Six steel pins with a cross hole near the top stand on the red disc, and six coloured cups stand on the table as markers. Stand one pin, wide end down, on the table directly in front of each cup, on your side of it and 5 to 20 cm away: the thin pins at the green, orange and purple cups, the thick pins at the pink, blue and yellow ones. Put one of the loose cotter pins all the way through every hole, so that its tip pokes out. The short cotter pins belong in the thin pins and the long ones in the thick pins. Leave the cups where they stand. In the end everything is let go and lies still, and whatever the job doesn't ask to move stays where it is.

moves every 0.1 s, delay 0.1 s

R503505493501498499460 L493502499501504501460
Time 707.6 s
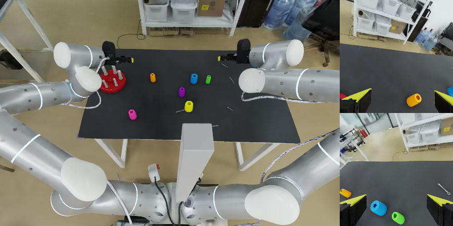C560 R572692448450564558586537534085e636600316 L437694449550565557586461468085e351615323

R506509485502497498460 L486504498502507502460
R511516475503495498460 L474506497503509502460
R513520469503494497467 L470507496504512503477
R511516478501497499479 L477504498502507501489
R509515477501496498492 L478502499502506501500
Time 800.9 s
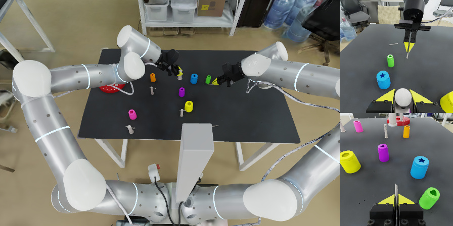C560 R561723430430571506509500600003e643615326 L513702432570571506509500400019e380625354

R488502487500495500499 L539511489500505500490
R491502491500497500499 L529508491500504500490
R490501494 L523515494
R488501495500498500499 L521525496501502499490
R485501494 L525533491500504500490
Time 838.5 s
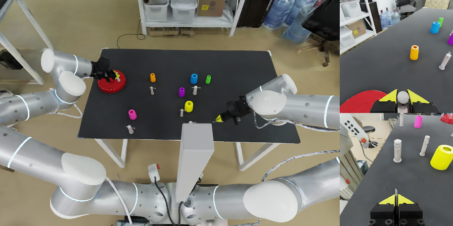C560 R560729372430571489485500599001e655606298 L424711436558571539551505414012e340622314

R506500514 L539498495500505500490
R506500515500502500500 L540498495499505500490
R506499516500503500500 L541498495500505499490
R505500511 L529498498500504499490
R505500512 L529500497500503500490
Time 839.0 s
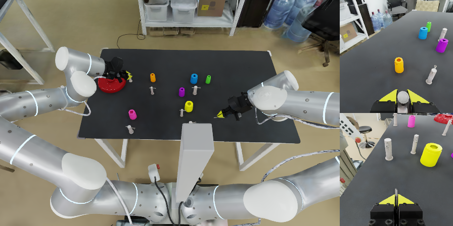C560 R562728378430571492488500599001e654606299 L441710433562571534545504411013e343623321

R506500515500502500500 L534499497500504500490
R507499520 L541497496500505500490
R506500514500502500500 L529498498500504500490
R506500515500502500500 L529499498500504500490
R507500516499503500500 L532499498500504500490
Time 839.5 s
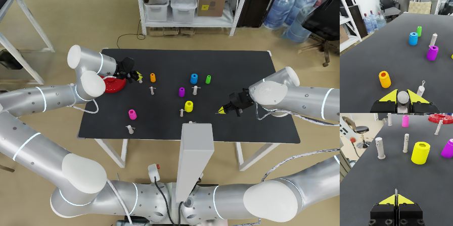C560 R565728384430571493490500600001e654607301 L457709431564571530539503408013e347624328

R508499519499503500500 L540498496500505500490
R506499515 L530498497500504500490
R506499515500502500500 L529499497500504500490
R507500517 L532499498499503500490
R508500519500503500500 L540498496500505500490
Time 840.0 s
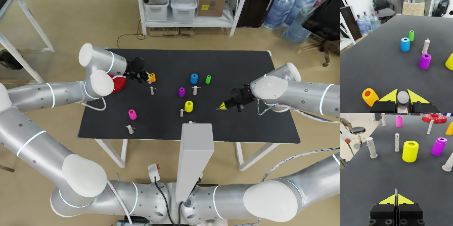C560 R567727390430571495493500600001e653607304 L470708429565571526534503406013e352625334

R507500515 L530498497501504500490
R506500514 L529499497500503500490
R507499517500502500500 L532499498499503500490
R508499520500503500500 L540497496500505500490
R506500515 L530498497500504500490
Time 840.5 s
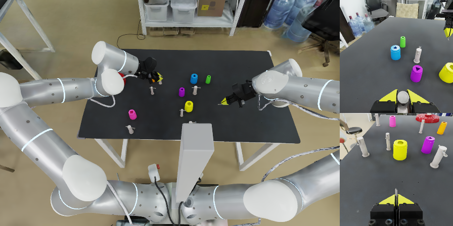C560 R570726397430571497496500600002e652608306 L486706426567571521528502404013e359626341

R506500513 L530499497500504500490
R506500515500502500500 L533499498500504500490
R508499518500503500500 L540498496500505500490
R506500513 L530498497500504500490
R506500513 L529498497500503500490
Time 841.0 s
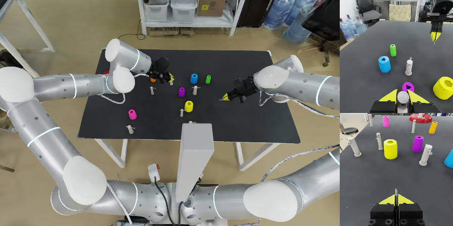C560 R572725404429571499499500600001e651608309 L501705424568571516521502402013e367627348

R505501513500502500500 L533498498500503500490
R506500516 L541498496501505500490
R505501511 L531499497500504500490
R504500511500502500500 L530501497500504500490
R503500512 L533501498500504500490
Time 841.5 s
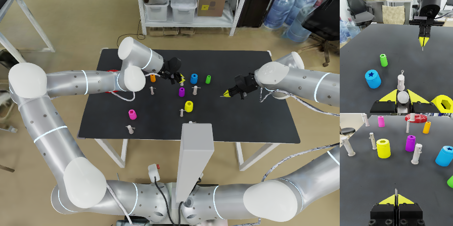C560 R574724409429571500500500600001e650609311 L516704421569571512515502401013e376628354

R503500514500502500500 L540502495500505500490
R503501511 L530501496500503500490
R500501508 L529507497500503500490
R498501507499502500500 L531513498500503500490
R496501508 L537517496499504500490
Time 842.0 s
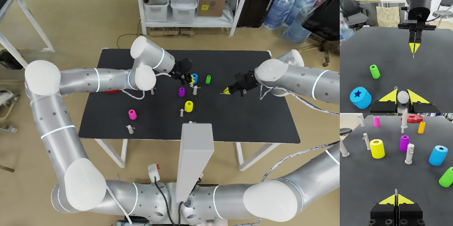C560 R575724414429571502503500600002e649609313 L530705419570571508510501400013e386631359

R496500506 L528513496500503500490
R495500504 L526516497500503500490
R493500502 L527522498500503500490
R492500502 L531527497500504500490
R493501500 L522519497
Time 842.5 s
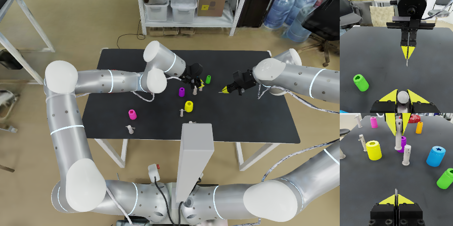C560 R572724416429571503504500600002e648610315 L543713417571571503504501400013e396637365

R493501500 L521518498500502500490
R492501500 L522519499500502500490
R492501500 L523522497
R494501499 L515514497
R495501499 L511512499500502500490
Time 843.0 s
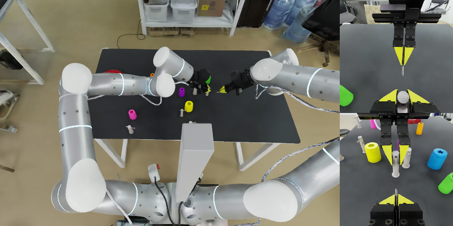C560 R569724416429571502504500600001e647609316 L553722415571571500501500400013e405645369

R496500500 L509512501
R495500500 L509514500
R496501500 L507512500
R497501500 L505509500
R497501500 L503508501
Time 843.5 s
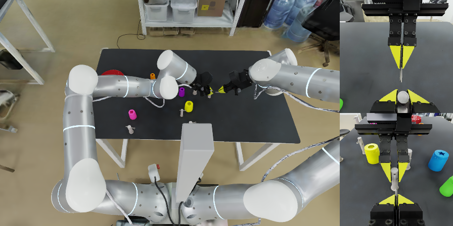C560 R568724416429571502504500600001e646609317 L556726415571570499499500400013e408648370

R497501500 L502508501
R497501500 L501508501
R498501500 L501508501
R498500500 L501508501
L501506500
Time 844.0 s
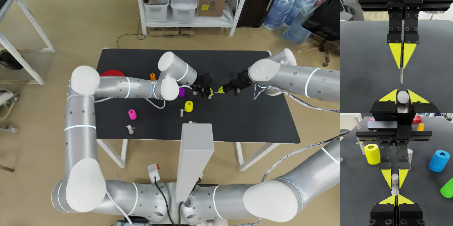C560 R567724416429571502504500600001e646609317 L557729415571570499499500400013e410650371

R498500500 L500504500
R497501500 L500503501
R497501500 L500502501
L500502501
hold
